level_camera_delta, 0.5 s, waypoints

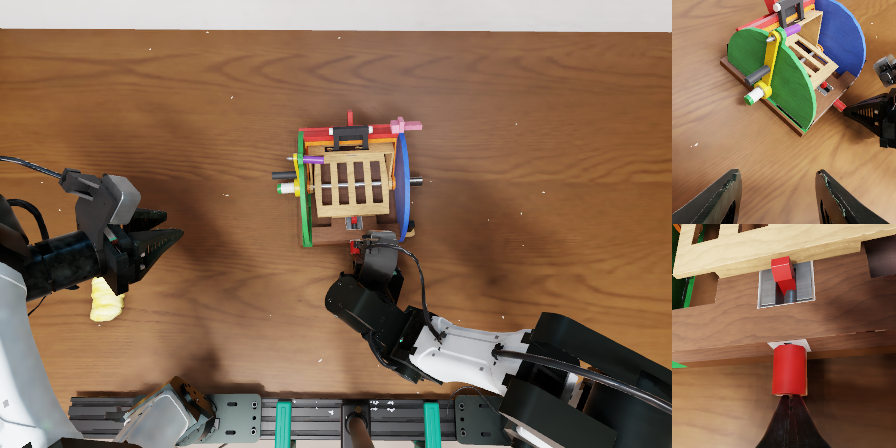R 34 758 190, -21 63 75, 96 26 5, 0. L -220 552 182, 68 54 50, 68 -21 -70, 36. Camera 786, 0 95 32, 100 0 0

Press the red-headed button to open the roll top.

R501497481501500499500 L474509497499493506500
